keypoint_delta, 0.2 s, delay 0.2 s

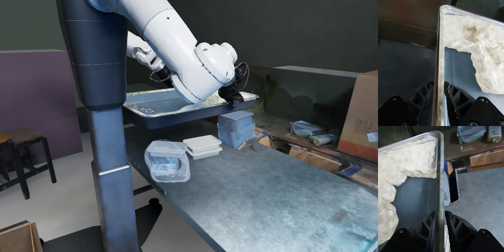R 178 272 988, 32 78 54, 58 30 -76, 13. L -51 268 1274, 62 76 22, 58 -26 -77, 13. Camera 504, 0 34 94, 100 0 0

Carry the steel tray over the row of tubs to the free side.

R563498414509505488493497509 L560499413493503509509496489
